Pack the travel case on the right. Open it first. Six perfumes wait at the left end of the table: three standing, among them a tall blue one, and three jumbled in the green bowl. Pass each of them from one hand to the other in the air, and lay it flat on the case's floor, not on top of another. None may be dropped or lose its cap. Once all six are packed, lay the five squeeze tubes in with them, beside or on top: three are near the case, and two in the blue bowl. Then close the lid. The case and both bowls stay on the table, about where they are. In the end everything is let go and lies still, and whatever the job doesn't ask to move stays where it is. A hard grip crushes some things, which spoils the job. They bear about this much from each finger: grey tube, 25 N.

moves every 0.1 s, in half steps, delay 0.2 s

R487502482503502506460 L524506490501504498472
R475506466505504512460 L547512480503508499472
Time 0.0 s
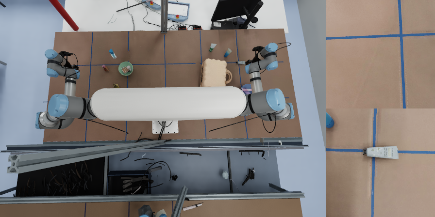C579 R709862424509600500600491504087 L289855411497600501600503497088

R450510433512510524460 L591522460505514498472
R428514405516514534490 L629532444506520497490
R411518382521516541460 L659538431509526496482
R399520367523518546475 L679542423510528494500
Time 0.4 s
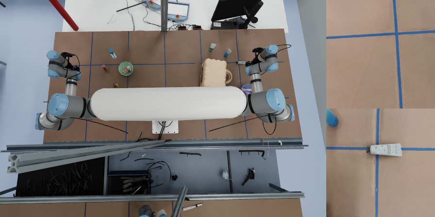C579 R706863419502600503600497501060 L296857408497600502600503493063

R400518365523518546489 L689544417510530494500
R401516366521518545489 L695546414510532494500
R408514374520516543495 L699546411510532494500
R414512382519516542500 L701546412510532494500
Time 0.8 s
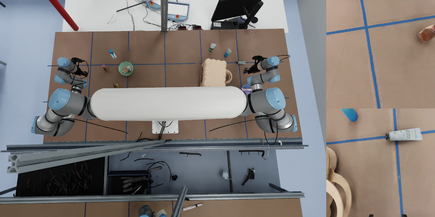C579 R696866406487598512599514495039 L314862400499600506599502483059

R421512388518514539500 L702546410510532494500
R424512392516514538500 L702546410510532494500
R430512397515512535500 L696544412511532492500
R433510401514512533500 L693544414511530492500
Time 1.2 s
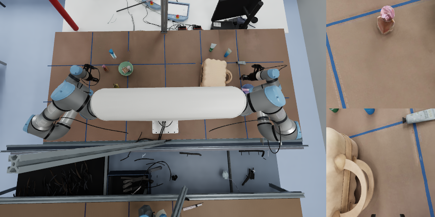C579 R684868391470593523594533490036 L341869389502599510595501468059

R443508415512510529500 L664536426510526494500
R452506429512510524500 L639530438507522495500
R467502451508508518500 L596520456505514496500
R479500471505504512500 L560512473504508497500
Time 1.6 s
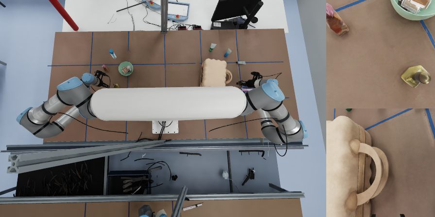C579 R676870380460587530588545488036 L363874379506599514590501457059

R489500483502502508500 L534506484
R495500493 L515502492
R497500496 L509500496
L504498497
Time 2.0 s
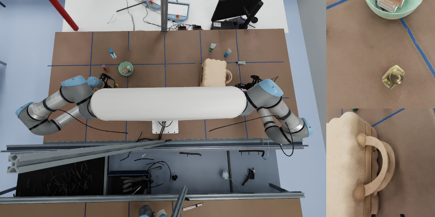C579 R674870376456584532586550488036 L370875376507599515589500454059

hold
hold
hold
hold
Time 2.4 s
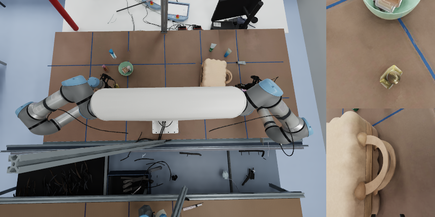C579 R674870376455584532585550487036 L370875376508599515589500454059

hold
R499506522
R500512543
R500522581501496498500
R498530614
R497536637500494500500
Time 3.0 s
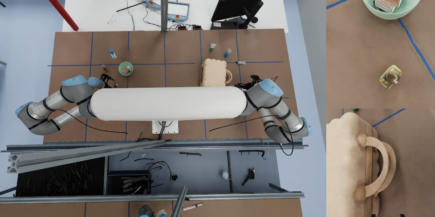C579 R674871379456584532586550488036 L370875375508599515589500454059

R495540649500492500500
R488548629500494500500
R479554607
R476556575
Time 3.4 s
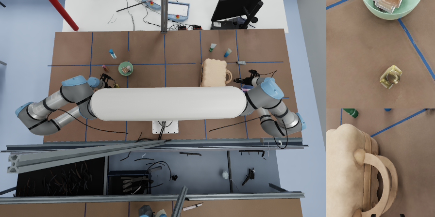C579 R673875395455584531586550490036 L370875376508599515589500454059

R473556551
R472552535
R473548524
R481534515
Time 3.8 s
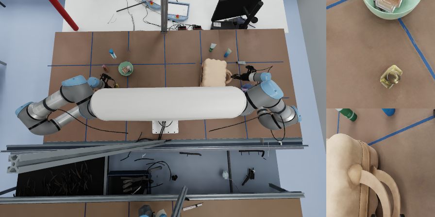C579 R670882404455584531586550491036 L370875376508599515589500454059

R486524509
R494514503
R497506501
hold
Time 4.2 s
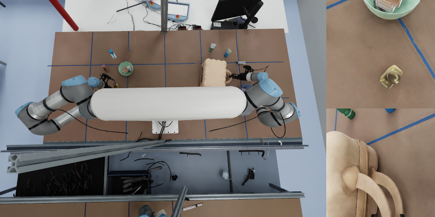C579 R668886406455584531586550491036 L370875376508599515589500454059

hold
hold
R498500499500500500464
R500500500500500500464
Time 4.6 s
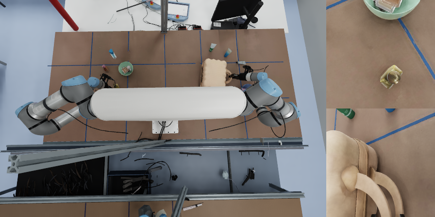C579 R668886406455584531586550491036 L370875376508599515589500454059

R500500500500500500464
hold
R500500500500500500475
R500500500498500499484
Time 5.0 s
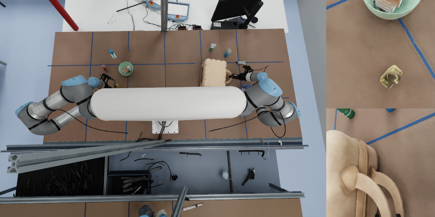C579 R668886406455584531586550491016 L370875376508599515589500454059

R500500500498500499485
R500500500498500499485
hold
hold
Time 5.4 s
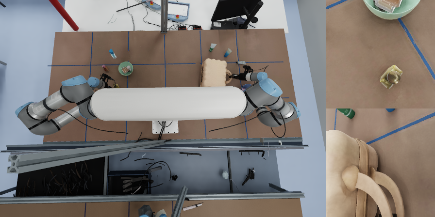C579 R668886406455584530586550491015 L370875376508599515589500454059

hold
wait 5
R500484500501500494490
R500468500499500488490
R496438500499500477490
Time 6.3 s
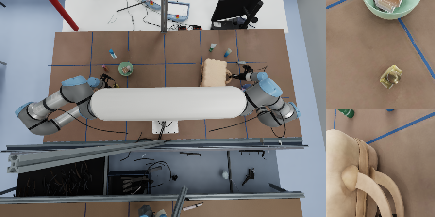C579 R668886406455584530586549491015 L370875376508599515589500454059

R493414501497500467490
R486392501497500460490
R479380500496500452490
R472370501495500450490
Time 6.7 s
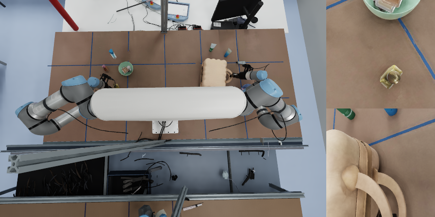C579 R667879407464589529591540490015 L370875376508599515589500454059

R466364500494500447490
R455360499493500444490
R448358500493500442490
R436360500493498440490
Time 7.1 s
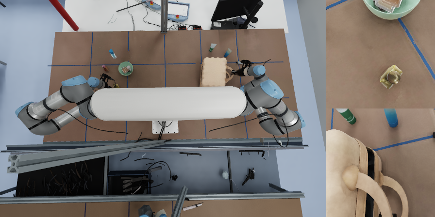C579 R663864408484595528597520489015 L370875376508599515589500454059

R428362500493498440490
R420368501493498440490
R413374501493498440490
R406382502493498440490
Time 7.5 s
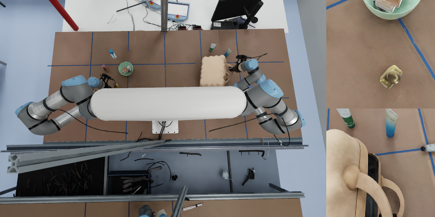C579 R655847408507597525599495489015 L370875376508599515589500454059

R401388504494498443490
R395396505494500443490
R391402505494500443490
R378408508493500440490
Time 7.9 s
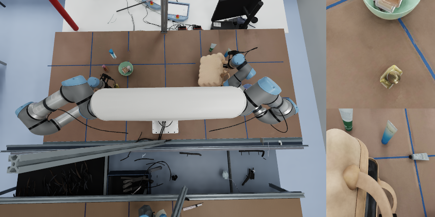C579 R644833409531593522595471490015 L370875376508599515589500454059

R368410509494498438490
R352416510495498434490
R338422511494498431490
R328434513493498428490
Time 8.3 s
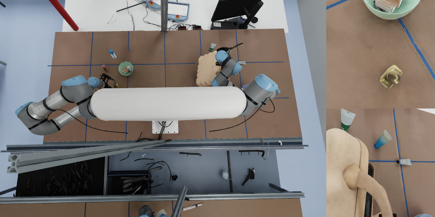C579 R631824411550584520586450491015 L370875376508599515589500454059

R321442513493498428490
R340456512494498435490
R359468509495498445490
R401478506496498461490
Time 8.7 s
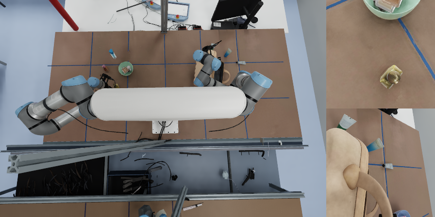C579 R612817413573567518568427493015 L370875376508599515589500454059

R436488505497500476490
R463494501498500487490
R481498501
R488500501
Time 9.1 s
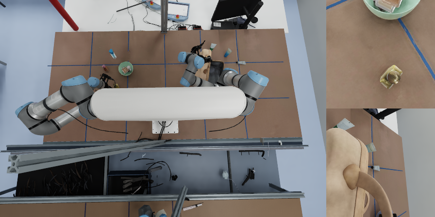C579 R599813414584552517554416494014 L370875376508599515589500454059

R494500499
hold
hold
hold
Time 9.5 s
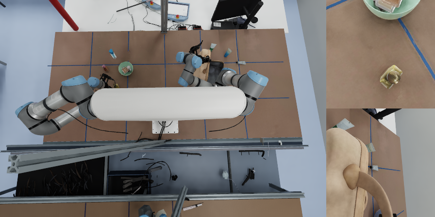C579 R597813414585551516552415495014 L370875376508599515589500454059

hold
hold
R502500501502500501514 L500500500500500500489
R502500501502500501507 L500500500500500500488
R477504506501500503507 L501502503501504498488
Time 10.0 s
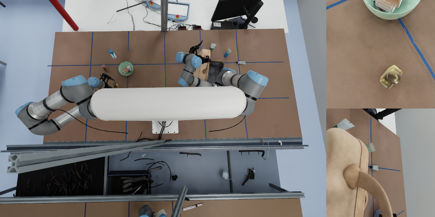C579 R596813414584551516552415495014 L370875376508599515589500454059

R452510509501500503507 L501502503502506496490
R409520513501500507506 L501504503505510496495
R373526516500500509500 L500506504506512492500
R347542519501500512500 L499508506509516491500
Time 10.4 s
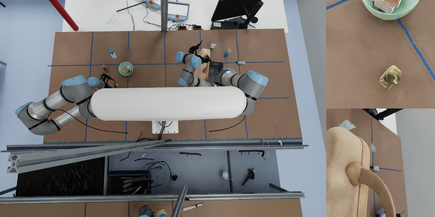C579 R593814414584552517553416494022 L370875376509598516588500452048

R331552519501500512500 L497510505510520490500
R327566519502500513500 L498510508512524486500
R327578519501500514500 L498512508513528484500
R332592517501500514500 L498512508514530482500
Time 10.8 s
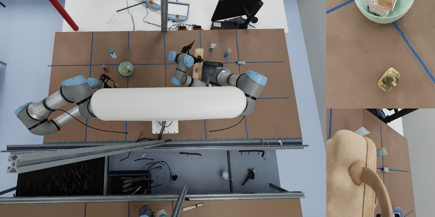C579 R575819416581556517557418494022 L370876377514597519584498446048

R337602517501500514500 L497512510516532483500
R347614516501500512500 L499512511516532483500
R354624515501500507500 L501512512517532482500
R366636513 L501512512517532482500
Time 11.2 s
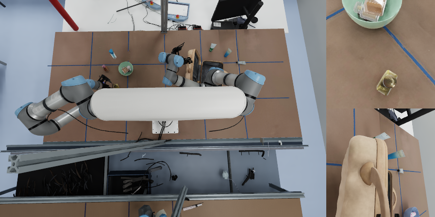C579 R555831419578560517562422493022 L370877377523595522577496436048

R375644513 L499512511517532482500
R388654511 L499512511517532482500
R398662509 L499512511517532482500
R410668507 L499512511517532482500
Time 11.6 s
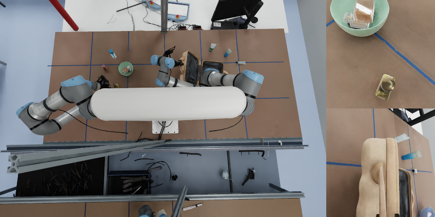C579 R539847420577562517564423493022 L370879379534591524567495426048

R420674505 L501510512517532482500
R436668505 L502510510517532482500
R449662502 L502510510517534482500
R465636502 L500510509517532482500
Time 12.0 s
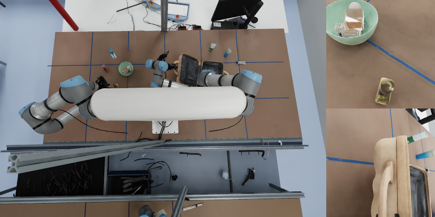C579 R529868421577562517564423493022 L370880380544586525556496417048

R475612500 L500512509517532482500
R485592499 L503516511516530483500
R489580499 L508520511515526485500
R494574499 L514524512511520488500
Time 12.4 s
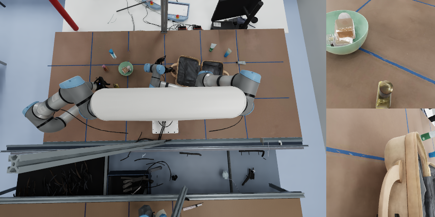C579 R525884421577562517564423493022 L370882381554581524544497410048

R496570500 L518528512509516491500
R498568499 L518526512506510494500
R500566500 L519526508504506497500
R500548500 L513520505
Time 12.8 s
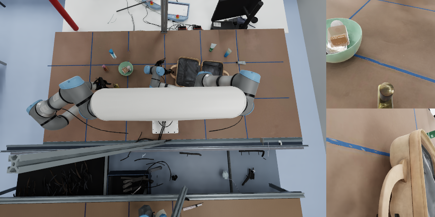C579 R524893421577562517564423493022 L372884382559577523537500407048

R500532500 L509512505
R500516500 L505508503
R500508500 L502504501
hold
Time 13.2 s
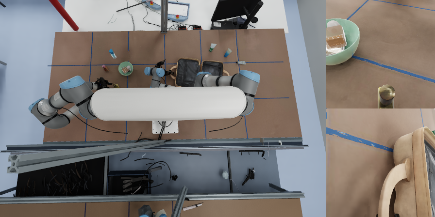C579 R524898421577562517564423493022 L373886383560577523536500407048

hold
hold
hold
hold
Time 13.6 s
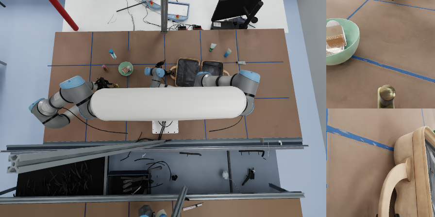C579 R524899421577562517563423493022 L373887383560577523536501407048

L513516505
L525532509
L534544513
L540550514
L540550514
L538546513
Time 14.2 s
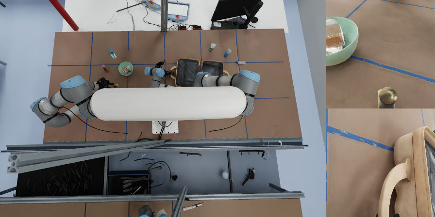C579 R524899421577562517563423493022 L376890384560577523535501406048

L528534511
L519522508
L509512505
L504506502
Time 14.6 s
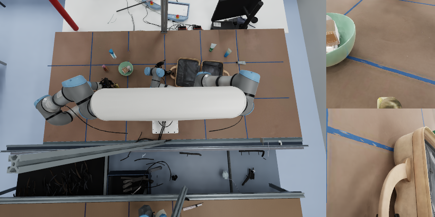C579 R524899421577562517563423493022 L381895386560576523535501406048

hold
hold
hold
hold
